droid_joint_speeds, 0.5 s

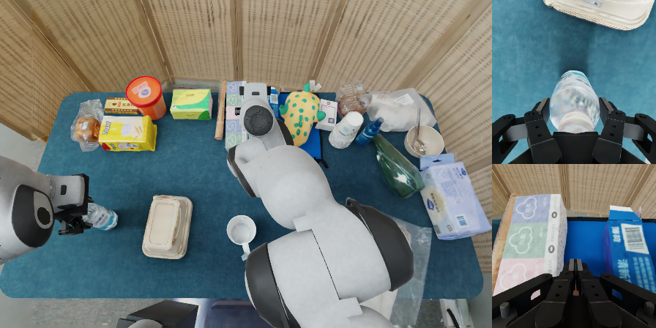R joints 35 54 -15 -90 -8 179 -16, 756 61 51, 60 10 -79, 15 -99 -1, 1. L joints 28 -10 6 -159 0 148 60, 316 458 126, 0 -2 -100, -95 -32 1, 58. Camera 242 10 845, 36 5 -93, 15 -99 0

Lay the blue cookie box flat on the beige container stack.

[-0.15, -0.36, 0.21, -0.11, -0.01, -0.46, -0.13, 0.51, 0.00, 0.04, 0.00, 0.00, 0.00, 0.04, -0.01, 0.79]
